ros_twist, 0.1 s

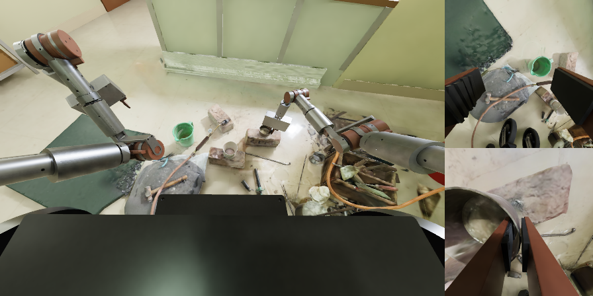R 702 -320 157, 0 0 -100, -40 -92 0, 8. L 589 442 465, 30 -1 -95, 60 -77 19, 72. Base. Camera 154 -1 930, 48 0 -88, 1 -100 1

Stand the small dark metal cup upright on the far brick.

right_twist: {linear: {x: -0.011, y: 0.000, z: -0.047}, angular: {x: -0.01, y: 0.03, z: -0.01}}
right_gripper: {position: 0.000}
left_twist: {linear: {x: 0.000, y: 0.000, z: 0.000}, angular: {x: 0.00, y: 0.00, z: 0.00}}
left_gripper: {position: 0.072}
cmd_vel: {linear: {x: 0.000, y: 0.000}, angular: {z: 0.00}}
